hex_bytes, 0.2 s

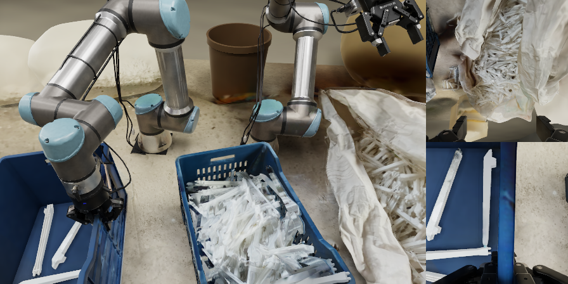R -282 642 398, 0 100 1, 98 -1 18, 15. L 429 261 611, 37 64 -67, 92 -15 37, 88. Camera 850, 0 66 75, 100 0 0

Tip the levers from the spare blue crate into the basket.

7F98007F6800800800FFF800800800800800800000
